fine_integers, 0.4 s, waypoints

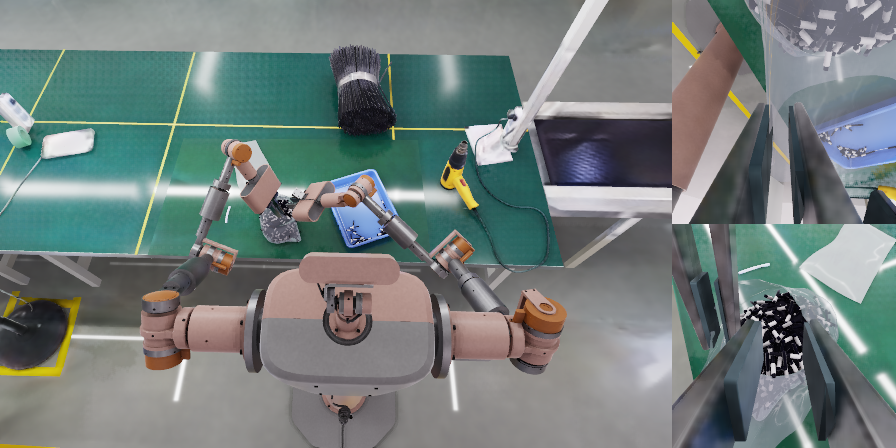R 505 191 198, 33 69 -65, 90 -43 0, 20. L 481 236 172, -26 -40 -88, 93 -36 -10, 8. Camera -189 6 1354, 47 3 -88, 3 -100 -1
50534,19128,19837,-21208,-13316,-9823,1961,48092,23611,17174,23513,16513,-6756,768

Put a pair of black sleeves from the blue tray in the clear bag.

49862,17179,21335,-20835,-14821,-9276,2263,48086,23615,17172,23510,16520,-6759,310
